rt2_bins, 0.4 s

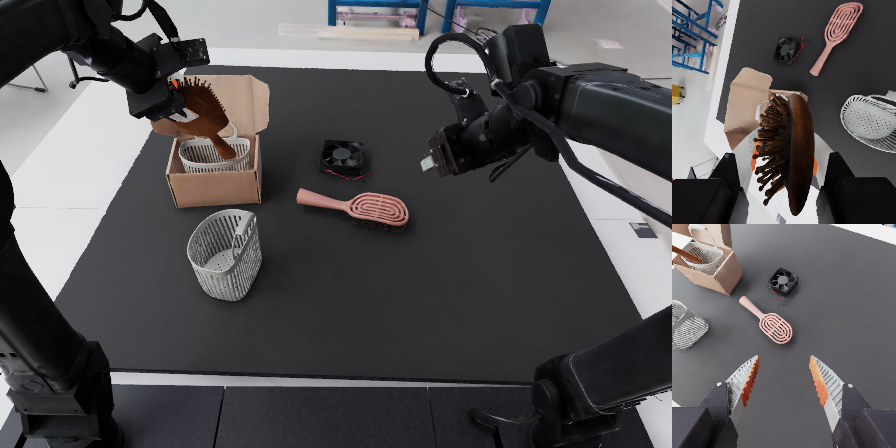R 348 -177 223, 58 28 -76, 44 -90 1, 57. L 413 218 279, 56 -36 -75, -83 -26 -50, 42. Camera -206 0 627, 71 -2 -70, -1 -100 2

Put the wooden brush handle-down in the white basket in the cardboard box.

0 129 125 128 128 129 127 92 128 129 125 156 129 121 255
